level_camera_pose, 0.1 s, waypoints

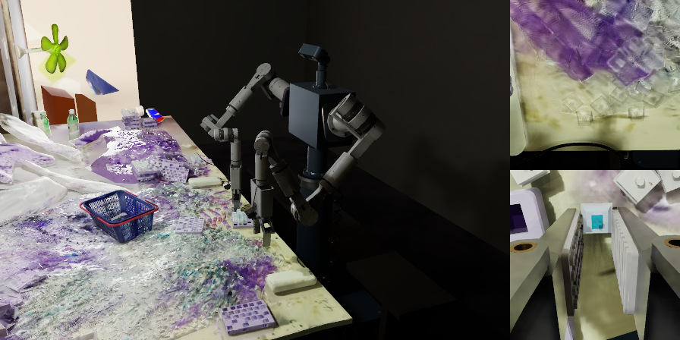R -76 822 1783, 1 100 -1, 3 1 100, 15. L 22 731 1340, 0 100 1, -34 -1 94, 81. Camera 841, 0 34 94, 100 0 0
R481706696501600499503501600015 L505683585500600501466499594081

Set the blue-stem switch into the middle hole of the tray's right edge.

R481702696501600499502501600013 L506683585500600501466499594081
